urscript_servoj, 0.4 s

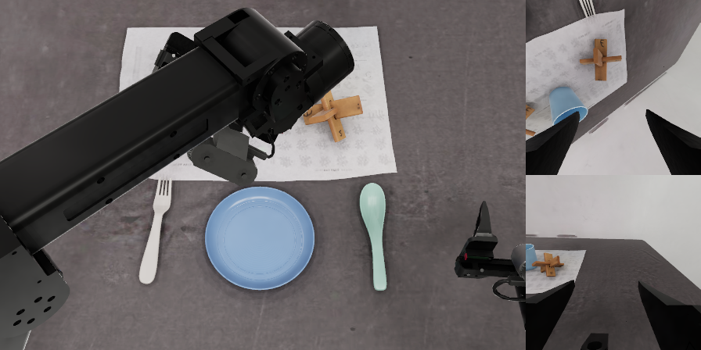R joints -3 5 6 -13 1 -1, 235 -321 136, 97 -9 -22, -8 -100 2, 87. L joints -50 125 121 -77 -46 155, 390 45 172, 60 39 -69, 14 81 57, 87. Camera -7 -15 712, 45 -1 -89, -1 -100 1
servoj([-0.0577, 0.0821, 0.0976, -0.2235, 0.0254, -0.0174]) # right
rq_move(4) # right
servoj([-0.8715, 2.1888, 2.1032, -1.3419, -0.8000, 2.6998]) # left
rq_move(2) # left

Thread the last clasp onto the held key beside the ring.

halt
